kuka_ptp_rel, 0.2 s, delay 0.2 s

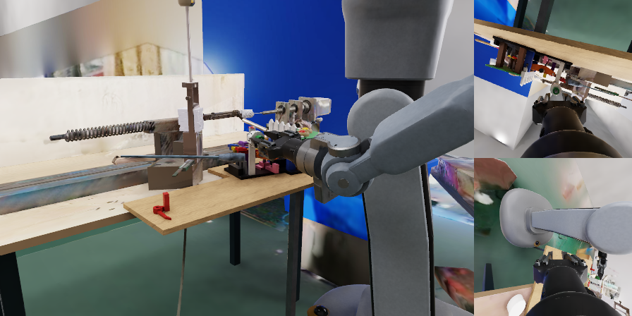R joints -147 10 49 118 -91 23 21, 78 -205 62, 1 71 -71, 0 71 71, 29. L joints 106 -71 -24 -102 150 31 -33, 284 100 134, 83 -55 5, 54 79 -29, 40. Camera -71 926 307, 44 -86 -25, -89 -45 0

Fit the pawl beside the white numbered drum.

R: GRIP(27.6)
L: PTP_REL {A1 -0.16, A2 -0.08, A3 -0.11, A4 -0.27, A5 -0.07, A6 0.30, A7 -0.04}
L: GRIP(39.6)
